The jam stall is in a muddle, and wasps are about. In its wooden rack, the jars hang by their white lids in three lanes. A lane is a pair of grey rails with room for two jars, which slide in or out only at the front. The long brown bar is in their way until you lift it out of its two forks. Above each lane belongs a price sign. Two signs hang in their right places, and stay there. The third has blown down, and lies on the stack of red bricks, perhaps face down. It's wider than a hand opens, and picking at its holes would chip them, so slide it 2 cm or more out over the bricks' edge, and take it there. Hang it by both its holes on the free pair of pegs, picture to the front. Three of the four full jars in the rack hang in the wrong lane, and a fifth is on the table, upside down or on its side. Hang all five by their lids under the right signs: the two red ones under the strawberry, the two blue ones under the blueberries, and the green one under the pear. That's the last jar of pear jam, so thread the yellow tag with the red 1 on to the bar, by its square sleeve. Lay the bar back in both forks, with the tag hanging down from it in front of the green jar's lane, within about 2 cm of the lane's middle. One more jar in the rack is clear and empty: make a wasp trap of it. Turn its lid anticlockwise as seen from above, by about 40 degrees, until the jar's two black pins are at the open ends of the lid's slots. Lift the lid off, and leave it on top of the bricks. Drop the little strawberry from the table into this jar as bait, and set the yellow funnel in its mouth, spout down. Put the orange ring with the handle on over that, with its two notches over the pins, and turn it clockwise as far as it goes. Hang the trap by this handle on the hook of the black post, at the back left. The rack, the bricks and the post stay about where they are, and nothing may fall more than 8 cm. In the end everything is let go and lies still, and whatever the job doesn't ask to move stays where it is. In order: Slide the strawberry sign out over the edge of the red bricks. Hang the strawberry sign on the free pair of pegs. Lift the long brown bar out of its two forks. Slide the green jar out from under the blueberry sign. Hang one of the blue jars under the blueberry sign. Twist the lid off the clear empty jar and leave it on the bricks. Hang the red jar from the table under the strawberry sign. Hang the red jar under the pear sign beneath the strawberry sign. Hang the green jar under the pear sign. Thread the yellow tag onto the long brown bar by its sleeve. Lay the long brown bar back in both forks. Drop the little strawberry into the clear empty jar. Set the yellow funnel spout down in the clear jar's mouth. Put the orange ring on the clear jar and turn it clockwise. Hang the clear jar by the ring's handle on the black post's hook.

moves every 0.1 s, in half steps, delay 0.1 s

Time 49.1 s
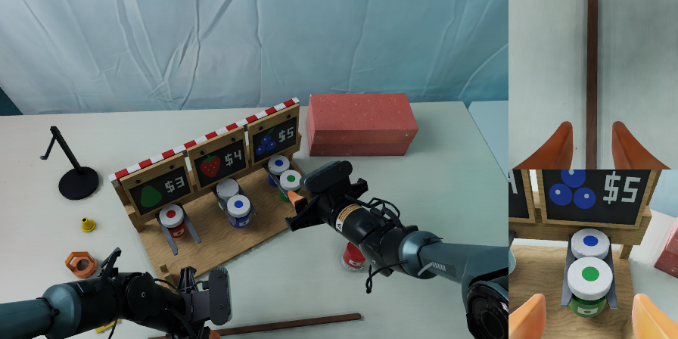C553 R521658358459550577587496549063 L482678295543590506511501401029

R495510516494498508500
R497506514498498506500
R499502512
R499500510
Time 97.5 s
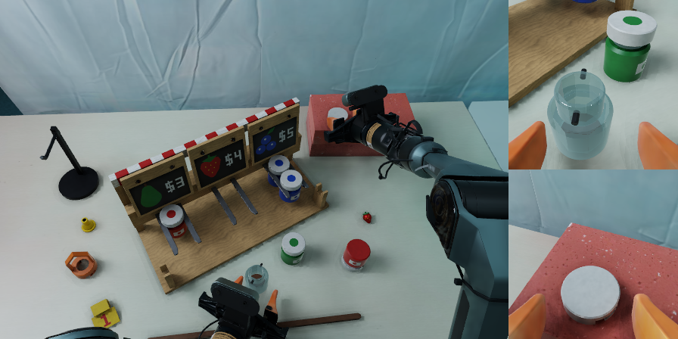C553 R547660408469549581594501535063 L500682316535543583592499461066

R505464478 L504450476498510506500
R501478490 L528452494495516508500
R500486496 L550450505495522508500
R500486498 L567458514498520504500
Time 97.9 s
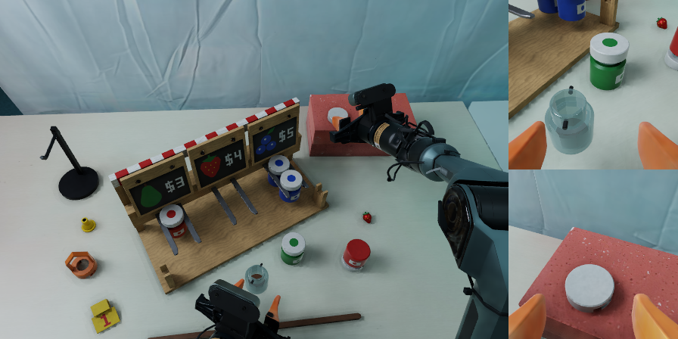C553 R549656405469548582593500536063 L503673312540545580590499456066

R500486498 L579468517502520500500
R498486500 L583478519504518498500
R498492500 L557490514504514500500
L557502516506512500500
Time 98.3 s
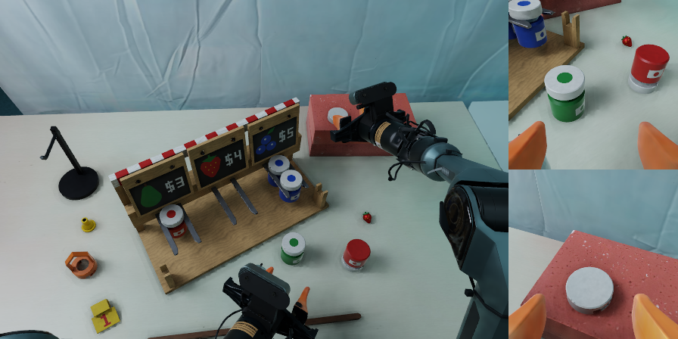C553 R549655404469548582593499536063 L516667314548543576585498447066

L565510520508510499500
L579512525510510497500
L555508520508508497500
L551510521510508495500
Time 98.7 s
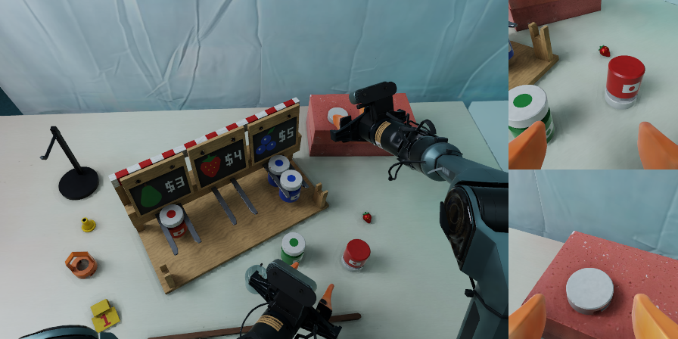C553 R549654404469548582593499536063 L527669316553540575582499442066

L548514525510506493500
L550514527513504491500
L544510527510504493500
L535504522510502493500
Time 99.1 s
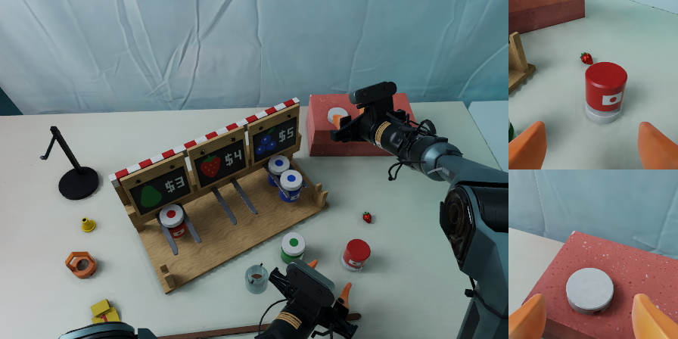C553 R549654404469548582593499536063 L535673319558535574579500438066

L525502522508500493500
L519500519508500495500
L515500519506500494500
L513500519506500494500
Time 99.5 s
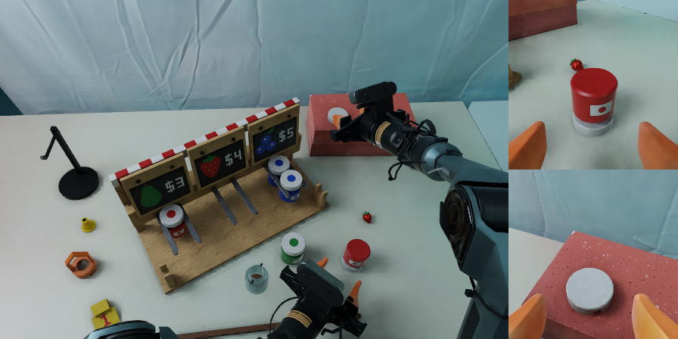C553 R549654404469548582593499536063 L540675321560530574578500437066

L511500519506500494500
L511500517506500494500
L511498517506500494500
L505496514504498496500
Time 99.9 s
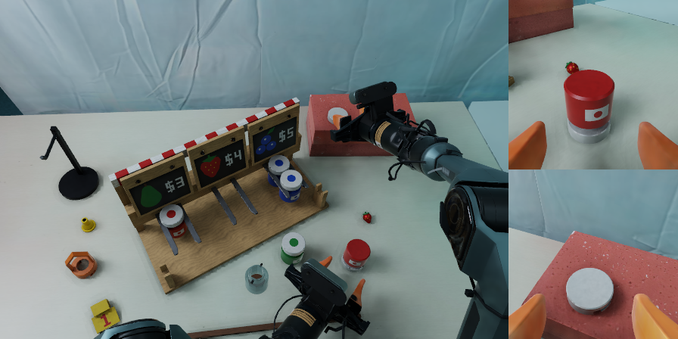C553 R548654404469548582593499536063 L543677322561527574577500436066

L501492512
L497490510
L497492510
L497492510
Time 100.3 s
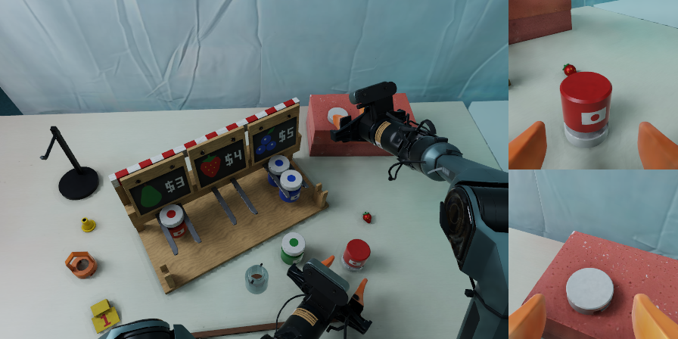C553 R548654404469548582593499536063 L544677323562526574577500436066

L497492510
L495494508
L496496506
L498498504
hold
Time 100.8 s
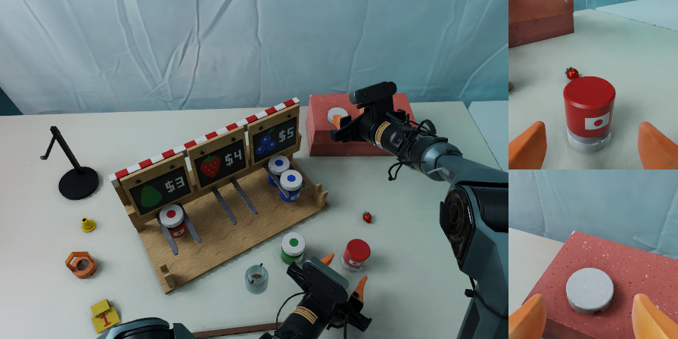C553 R548654404469548582593499536063 L543676324561525575577500436066

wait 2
L511504517
L520508529
L520510527
L519516523
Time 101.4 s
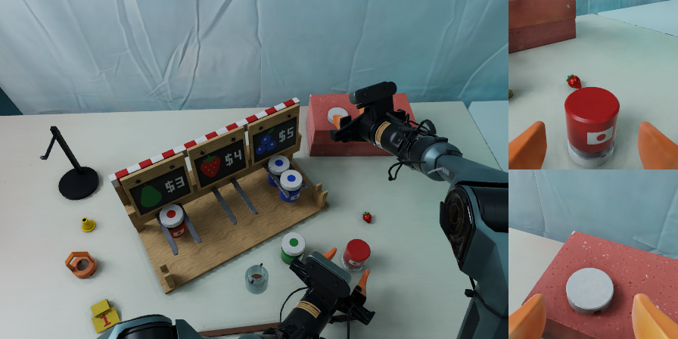C553 R548654404469548582593499536063 L545675327561523576578499438066

L519518517500504504500
L519518515500504504500
L517516513
L514514505500504504500
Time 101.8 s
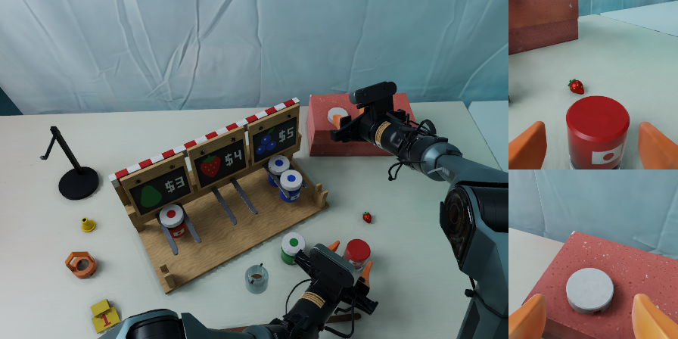C553 R548654404469548582593499536063 L547677331560523576579499438066

L514512503500504504500
L514512505498504504500
L516512507498504504500
L515512509498504504500
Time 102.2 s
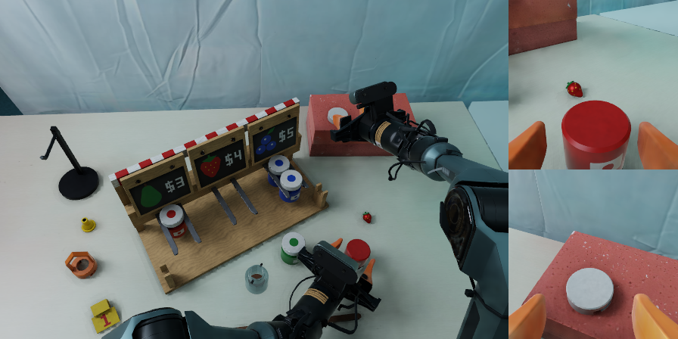C553 R548654404469548582593499536063 L549678333561523576578499438066

L512512505498504504500
L508512501498504504500
L504512496
L504510496
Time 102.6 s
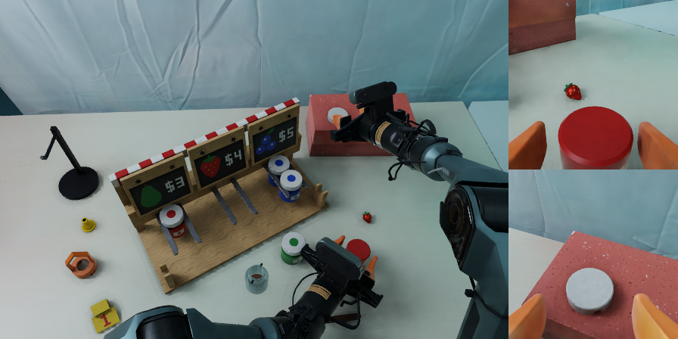C553 R548654404469548582593499536063 L550678334561523576578499438066

L504508496
L504510496
L502508496
L502504496
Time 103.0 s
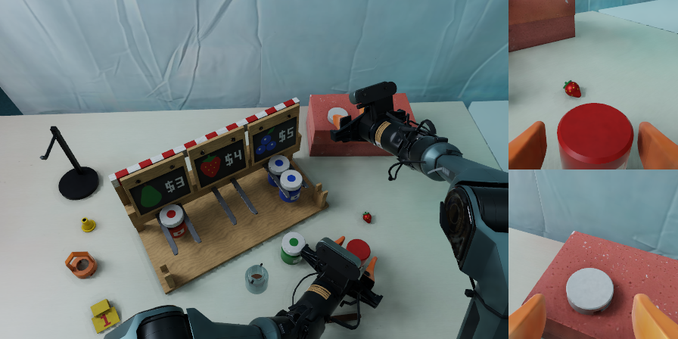C553 R548654404469548582593499536063 L551679334561524575578499437066

hold
hold
hold
L500500500502500500460
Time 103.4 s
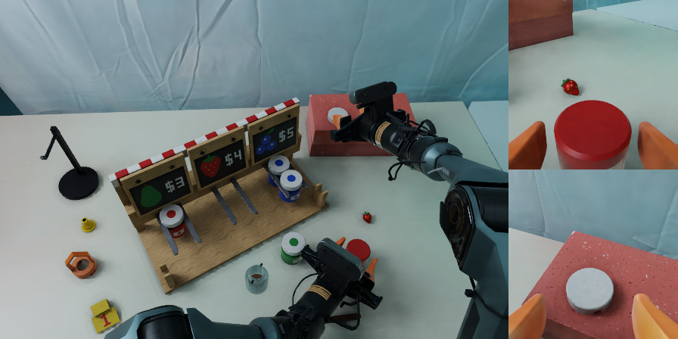C553 R548654404469548582593499536063 L551679334562525575577500437066

L500500500500500500460
L500500500500500500460
L500500500500500500460
L500500500500500500460
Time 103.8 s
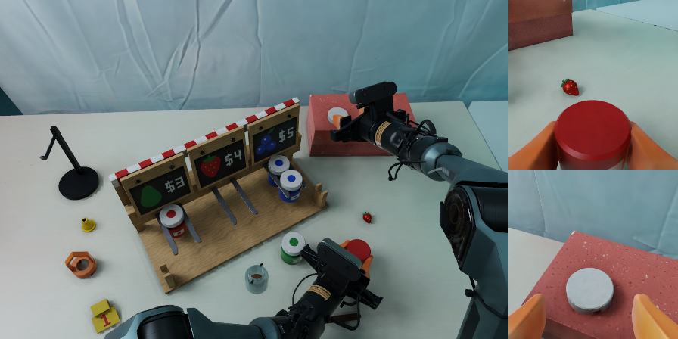C553 R548654404469548582593499536063 L551679334562525575577500436046

L500500500500500500460
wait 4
L500474500
L498450500
L496430502493496488490
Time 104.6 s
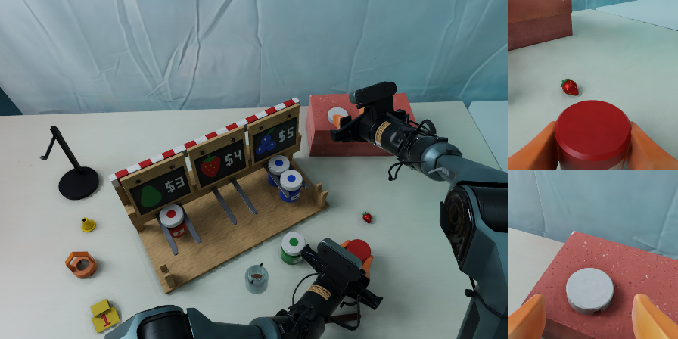C553 R548654404469548582593499536063 L551679334562526574577501436046

L490410507486492471490
L487420513480488461490
L483438515475486454490
L483452515475486454490
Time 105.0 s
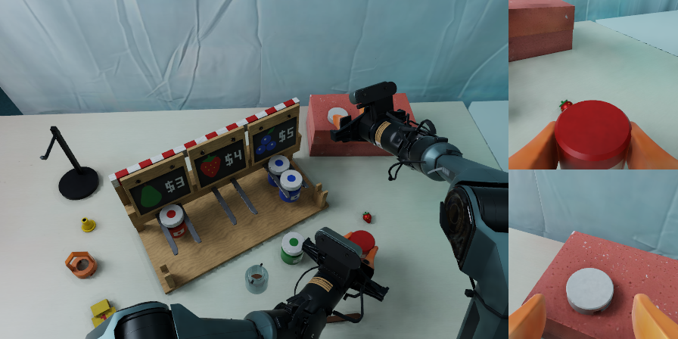C553 R548654404469548582593499536063 L550669334563524574578487439046

L483456513475488452490
L485452513477488452490
L485446513479488451490
L485444515479486451490
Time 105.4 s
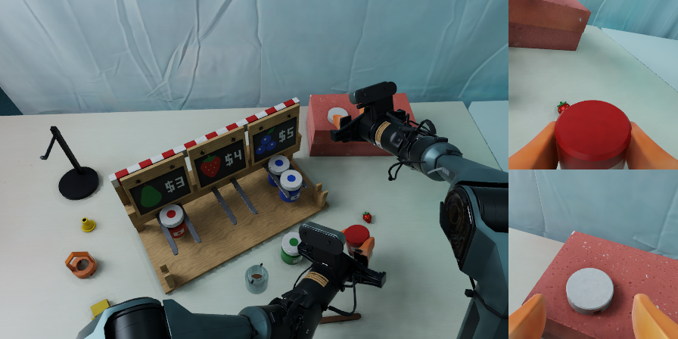C553 R548654404469548582593499536063 L548666335562522575576461448046

L485444515479486451490
L485446515479486451490
L483448515479486451490
L483448515479486451490
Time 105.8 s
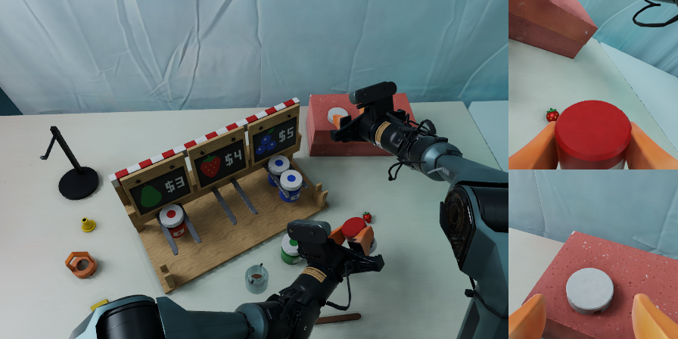C553 R549654404469548582593499536063 L547662337562518577567437461046

L483450515479486451490
L483452515479486451490
L481452515479486451490
R499494478497502508500 L479454515479486451490
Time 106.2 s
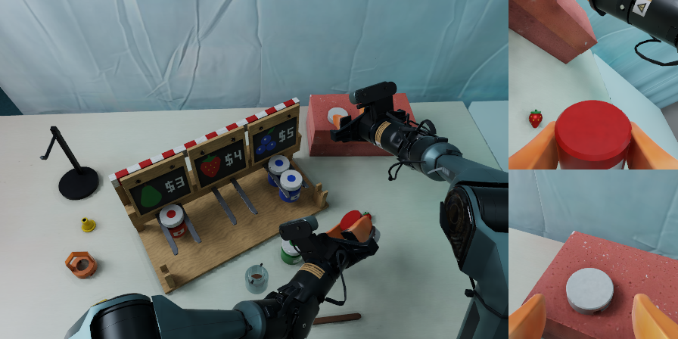C553 R549654404469548582593499536063 L546658339560514578552419474046

R497486456497502514500 L477454517477486450490
R494480431495504522500 L479458515481486455490
R495476422494504528500 L479462515483486459490
R495474418494504532500 L481462513484486463490
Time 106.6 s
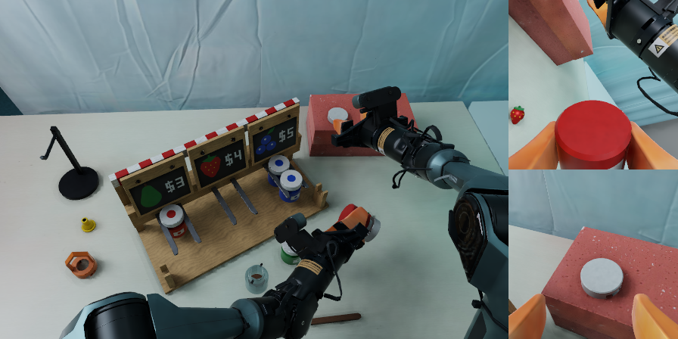C553 R548652397467548582594505535063 L544654340559511580534407489046

R495472416494504532500 L481464513486488463490
R496472414494504534500 L483462513486488463490
R496472414494504534500 L483462513486488463490
R496480442496504524500 L485466511492490473490
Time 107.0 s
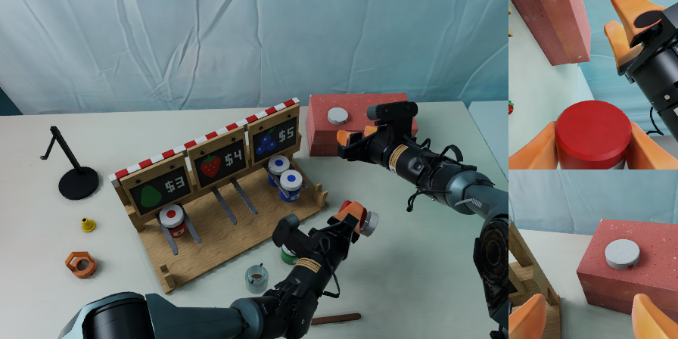C553 R547647383462545581592521532063 L542653341556510582519402499046

R496482442496504524500 L485464511492490473490
R494480431494504526500 L485462511490490469490
R495476418494504530500 L483460513488488465490
R496482442497502522500 L485462511492490471490
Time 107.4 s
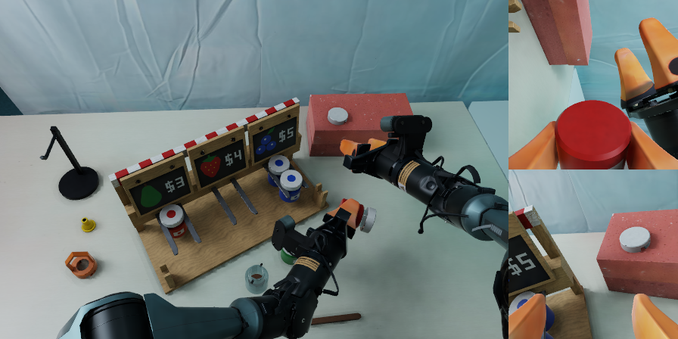C553 R547643372459541581590533528063 L541652342554510583508401507046

R494484441497500522500 L485462511492490471490
R492482431494500524500 L485460511492490469490
R491478415494502530500 L485458513488488465490
R492486439495500522500 L485462511492490473490
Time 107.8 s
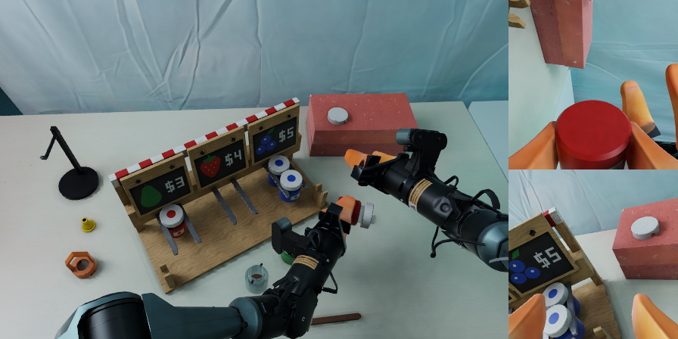C553 R546638362456538581586545526063 L540651343553510584496401514046

R492486439495500522500 L485462511492490471490
R494484431494502524500 L487460513492490469490
R493482423494502526500 L487462513490490467490
R492488439495500522500 L487462511494490472490
